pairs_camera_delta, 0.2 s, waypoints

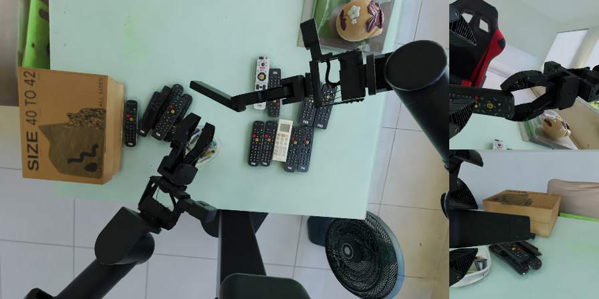R 39 -123 540, -88 8 47, 44 -25 86, 51. L -51 -66 506, 45 -89 -2, 34 16 93, 72. Camera 788, 0 13 -99

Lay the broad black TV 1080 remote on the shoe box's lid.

R: position x=-1 y=+1 z=-37 rotation rx=-13.1 ry=-3.3 rz=+3.0 grip=-41 | L: position x=+5 y=-15 z=-1 rotation rx=+0.4 ry=+0.2 rz=-0.3 grip=+1
